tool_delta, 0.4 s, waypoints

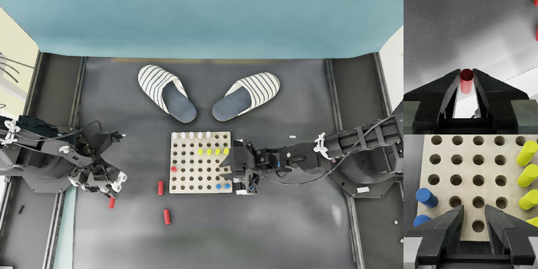R 56 754 125, -71 70 -1, -2 0 100, 21. L -259 718 51, 26 85 -46, 92 -36 -14, 12. Camera 783, -1 95 30, 100 1 0

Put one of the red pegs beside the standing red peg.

R493503500499497501501 L515558461467527553488
